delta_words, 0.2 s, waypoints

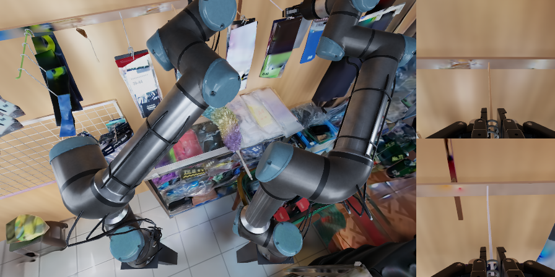R 304 398 825, -30 53 79, 93 1 36, 17. L -73 363 674, -30 53 79, 93 0 36, 16. Camera 1092, 1 84 54, 100 -1 0

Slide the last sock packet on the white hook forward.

R right 0 tipaway 0 close 4 L right 1 up 1 near 6 tipaway 0 close 5
